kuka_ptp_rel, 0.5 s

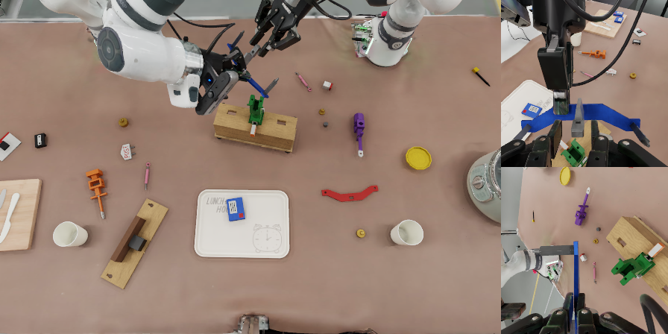R joints 42 4 -4 -106 49 110 -9, 374 -14 381, -36 61 -71, 36 -61 -71, 5. L joints -64 -21 6 -139 1 164 1, 321 24 426, 36 -62 -70, -86 -52 1, 32. Camera 852 20 1050, -33 -2 -94, -1 100 -2

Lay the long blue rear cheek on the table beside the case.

R: GRIP(0.3)
L: PTP_REL {A1 -0.14, A2 0.79, A3 0.13, A4 0.20, A5 -0.08, A6 0.57, A7 0.06}
